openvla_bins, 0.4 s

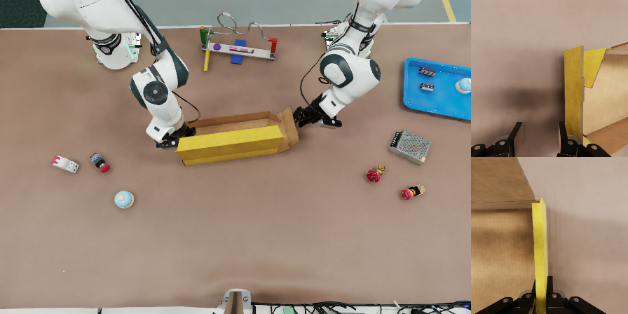R -209 -65 1108, 3 34 94, -99 13 -2, 10. L 243 -133 1112, -52 37 77, -85 -8 -53, 46. Camera 1044, -1 -35 -94

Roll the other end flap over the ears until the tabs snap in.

128 128 128 128 128 128 0 98 130 124 124 112 133 131
